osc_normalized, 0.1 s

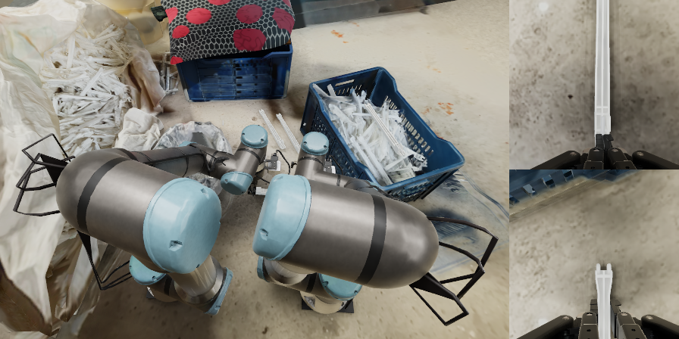R 320 -177 23, 0 -2 -100, -100 0 0, 16. L 322 6 35, -1 3 -100, -100 1 1, 3. Camera -156 -32 953, 52 3 -85, 7 -100 0

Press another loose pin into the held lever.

[0.000, 0.000, 0.000, 0.000, 0.000, 0.000, 0.99, 0.000, 0.000, 0.003, 0.000, 0.000, 0.000, 0.68]
